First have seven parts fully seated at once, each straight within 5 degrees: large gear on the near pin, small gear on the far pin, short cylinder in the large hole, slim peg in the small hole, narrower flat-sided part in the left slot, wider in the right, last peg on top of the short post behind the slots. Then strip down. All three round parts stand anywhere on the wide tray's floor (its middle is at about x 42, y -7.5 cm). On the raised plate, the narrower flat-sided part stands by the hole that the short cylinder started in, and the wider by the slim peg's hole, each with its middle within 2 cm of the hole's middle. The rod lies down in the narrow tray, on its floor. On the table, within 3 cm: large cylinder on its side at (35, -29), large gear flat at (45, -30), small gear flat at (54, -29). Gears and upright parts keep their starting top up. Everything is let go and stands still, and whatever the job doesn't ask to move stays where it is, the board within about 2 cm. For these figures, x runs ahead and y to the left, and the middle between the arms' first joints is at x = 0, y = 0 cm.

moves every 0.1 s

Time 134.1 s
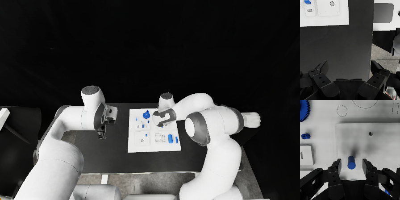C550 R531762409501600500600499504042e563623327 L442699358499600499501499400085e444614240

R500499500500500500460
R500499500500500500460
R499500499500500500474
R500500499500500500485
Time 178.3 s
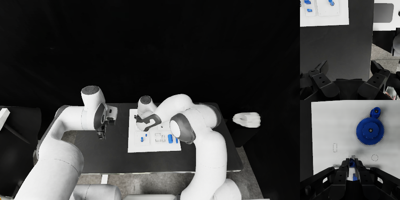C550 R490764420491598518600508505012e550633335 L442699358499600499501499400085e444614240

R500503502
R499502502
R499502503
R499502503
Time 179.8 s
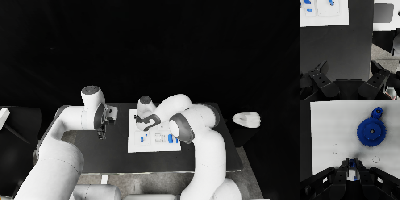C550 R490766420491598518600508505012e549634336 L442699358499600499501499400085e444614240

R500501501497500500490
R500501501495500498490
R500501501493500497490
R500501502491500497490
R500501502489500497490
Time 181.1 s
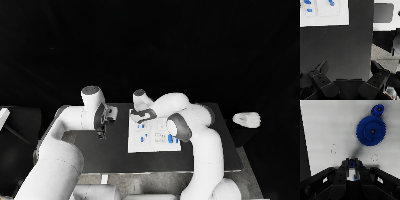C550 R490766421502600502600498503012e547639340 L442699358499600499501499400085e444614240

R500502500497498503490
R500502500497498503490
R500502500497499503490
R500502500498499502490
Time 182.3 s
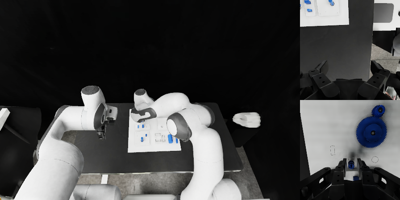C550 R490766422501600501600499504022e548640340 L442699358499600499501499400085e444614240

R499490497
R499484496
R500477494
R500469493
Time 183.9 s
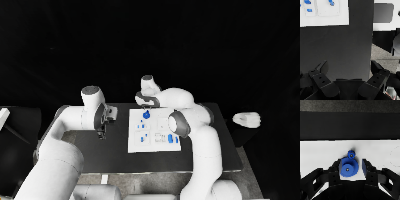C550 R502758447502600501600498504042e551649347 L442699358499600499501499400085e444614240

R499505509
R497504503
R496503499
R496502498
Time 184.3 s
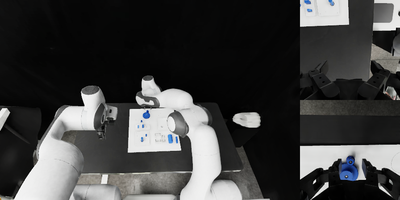C550 R502761449501600500600499504042e551653350 L442699358499600499501499400085e444614240

R496503497
R496503498
R496504498
R496504498
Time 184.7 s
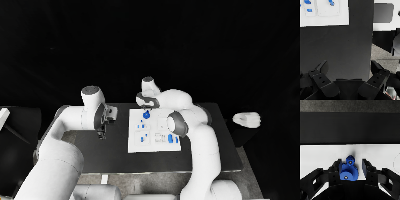C550 R502764448501600499600499504042e551654350 L442699358499600499501499400085e444614240

R496502500
R496502500
R497502500
R497502500
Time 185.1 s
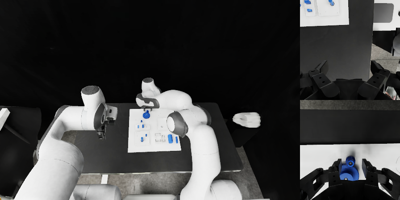C550 R502766447501600498600499504042e551655351 L442699358499600499501499400085e444614240

R497502499
R497500499
R497498499
R497496499
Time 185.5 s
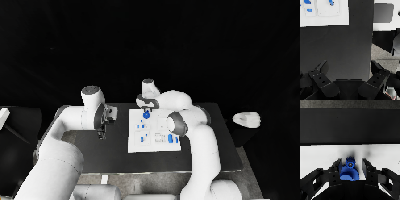C550 R502768447501600498600499504042e550656351 L442699358499600499501499400085e444614240

R497495499
R498495498
R499496497
R500496496
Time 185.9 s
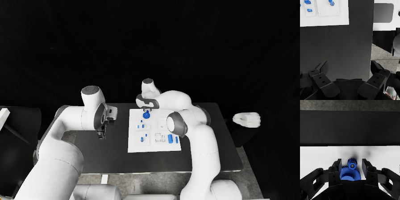C550 R501768448500600500600500505042e550656351 L442699358499600499501499400085e444614240

R501496496
R502496496
R502496497
R502497498
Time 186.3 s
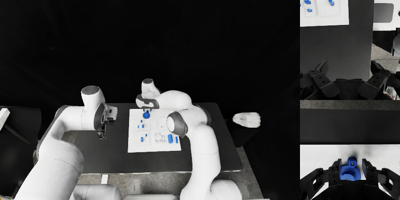C550 R501767447501600500600500505042e550655350 L442699358499600499501499400085e444614240

R501499499
hold
hold
hold
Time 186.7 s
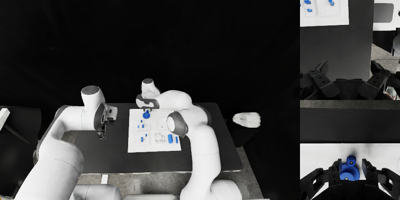C550 R502766447501600500600499505042e550654350 L442699358499600499501499400085e444614240

hold
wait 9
R499501501500500500460
R499501501500500500460
R500501501500500500460
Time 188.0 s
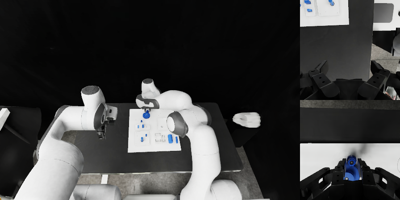C550 R502766447501600500600499505019e550654350 L442699358499600499501499400085e444614240

R500501501500500500476
R500501501500500500486
R500501501500500500486
R500501501500500500486
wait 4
R500498501
R500495501
R501491500
R501487499
R501483499
R501479499
R501475499
R501472499
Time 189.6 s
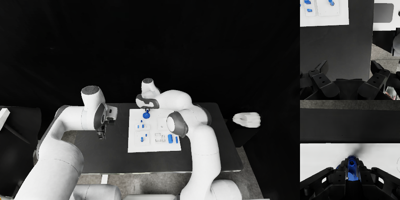C550 R501765447501600500600499505014e550653350 L442699358499600499501499400085e444614240

R501469499
R501468499
R501465498
R501462498
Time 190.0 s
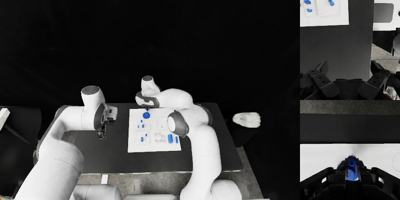C550 R501759448501600501600499505014e551651349 L442699358499600499501499400085e444614240

R515468487
R528474477
R531482474
R539487467
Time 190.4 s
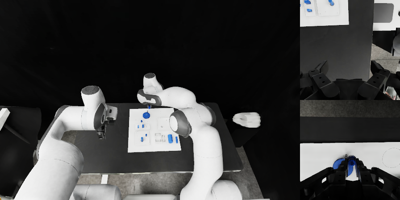C550 R506754448501600501600499504014e553646346 L442699358499600499501499400085e444614240

R542490464
R545491461
R536491465
R537490463
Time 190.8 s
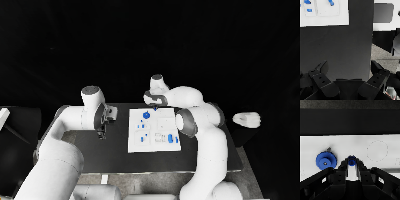C550 R519754443502600500600498504014e559640343 L442699358499600499501499400085e444614240

R537490463
R540490461
R533491465
R535491464
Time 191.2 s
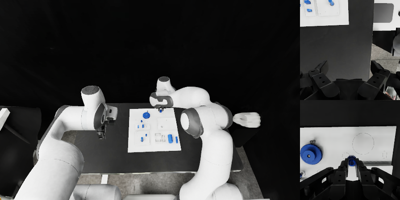C550 R529754438502600500600498504014e563634339 L442699358499600499501499400085e444614240

R536491463
R540491461
R533491465
R535491464
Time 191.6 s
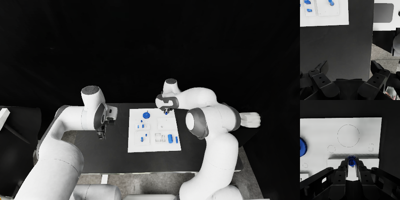C550 R540753433501600500600499504014e567630335 L442699358499600499501499400085e444614240

R536491463
R540492462
R533492466
R535492465
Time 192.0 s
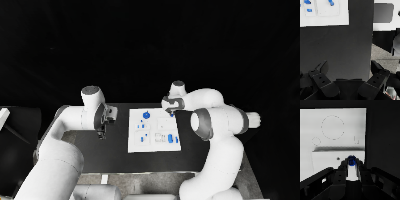C550 R551753428501600500600499504014e571626331 L442699358499600499501499400085e444614240

R536491464
R539492462
R532492466
R534495465
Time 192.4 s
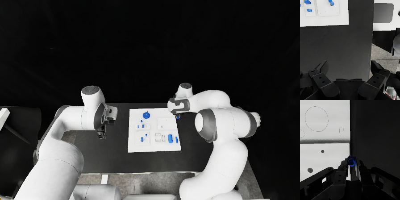C550 R562753423501600500600499504014e574623327 L442699358499600499501499400085e444614240

R534498465
R538501463
R529500468
R519509473
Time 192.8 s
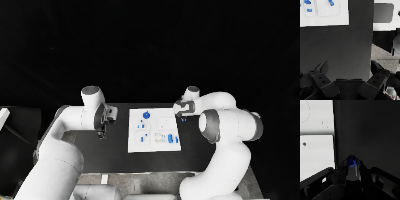C550 R572755418501600500600499504014e576621324 L442699358499600499501499400085e444614240

R508515479
R501520482
R500521485
R500521488
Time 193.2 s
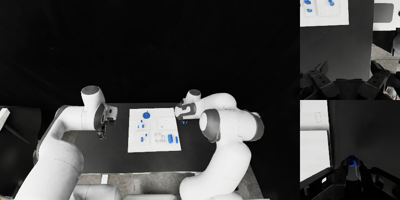C550 R574760415500600500600500503014e577622325 L442699358499600499501499400085e444614240

R501519491
R501517492
R500513493
R500511493500498498490
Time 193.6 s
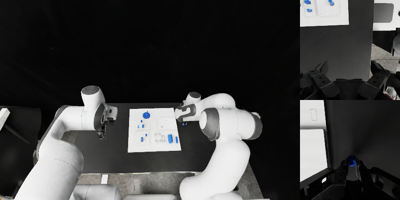C550 R575764414499600500600501503014e578624328 L442699358499600499501499400085e444614240

R500510493500498498490
R500509494
R500509494
R500508494
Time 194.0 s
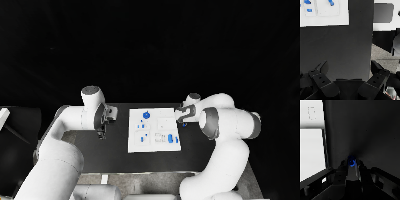C550 R575767414499600500600501504014e578625329 L442699358499600499501499400085e444614240

R500506494
R499504494
R499503494
R499502495
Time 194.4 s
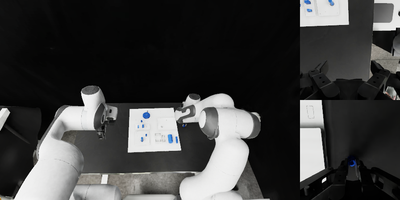C550 R575768414499600500600501504014e578626329 L442699358499600499501499400085e444614240

R500502495
R500502495
R499501495
R499501495
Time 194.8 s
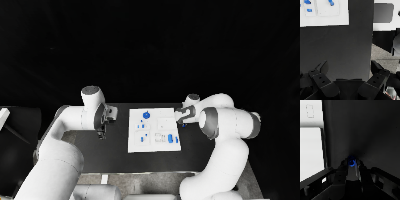C550 R575768414501600500600499505014e578626330 L442699358499600499501499400085e444614240

R499501495
R499501495
R499499495500500500514
R499498495500500500513
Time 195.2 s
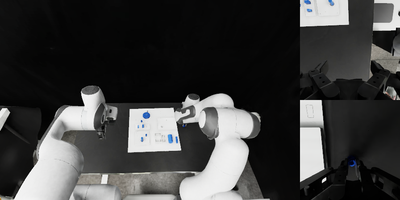C550 R575768414501600500600499505018e578626330 L442699358499600499501499400085e444614240

R499497495500500500513
R499496495500500500505
R500493496
R500490496
R500486496
R500481495
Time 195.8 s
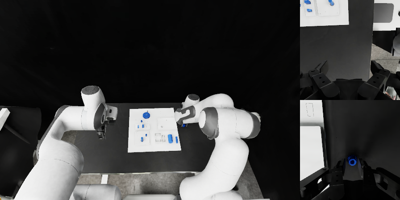C550 R575768414501600500600499505028e578625329 L442699358499600499501499400085e444614240

R500474495
R499469494
R490464496
R480461497
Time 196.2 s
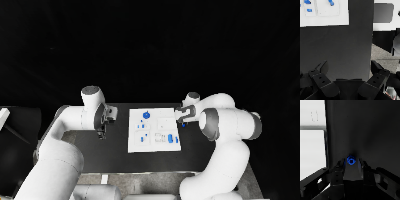C550 R574763415502600502600498505028e577623327 L442699358499600499501499400085e444614240

R466468501498500501529
R456476506498501502529
R451485510497501502528
R462490508497501502515
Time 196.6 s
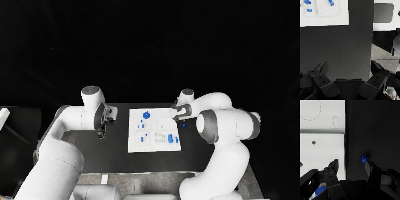C550 R563757417502600502600498506055e574622325 L442699358499600499501499400085e444614240

R463493511497501502500
R463496514497501502500
R458498517497502502500
R465499515497501502500
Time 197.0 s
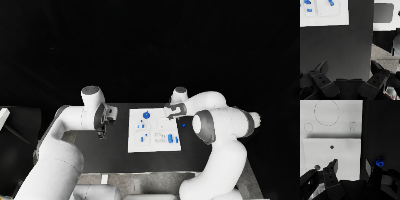C550 R554756419502600502600498506056e571622326 L442699358499600499501499400085e444614240

R462500516497501502500
R462500517497501502500
R458499519497501501500
R466499516
